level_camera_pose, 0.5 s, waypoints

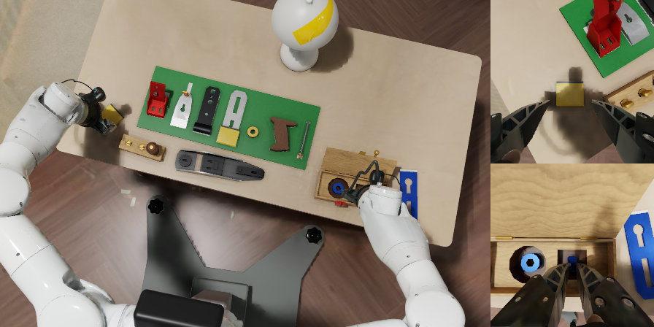R 330 1390 202, 6 96 27, 98 0 -21, 15. L -422 1367 427, 19 96 19, 69 0 -72, 69. Camera 1413, -1 98 21, 100 1 0
R583847300506596527598500479015 L394842357519596519569500428069

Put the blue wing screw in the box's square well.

R583848300506596527598500479028 L394842357519596519569500428070
